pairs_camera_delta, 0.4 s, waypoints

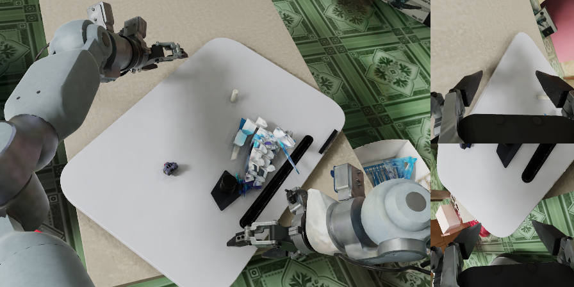R 56 187 847, -64 32 69, 76 35 54, 84. L -101 -189 1098, 45 -7 89, 87 -21 -45, 84. Camera 873, 16 -56 -81

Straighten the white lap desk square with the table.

R: position x=+59 y=-135 z=+33 rotation rx=+6.6 ry=-3.8 rz=+1.0 grip=-1 | L: position x=-17 y=+74 z=-75 rotation rx=-1.8 ry=-7.3 rz=-5.8 grip=-1
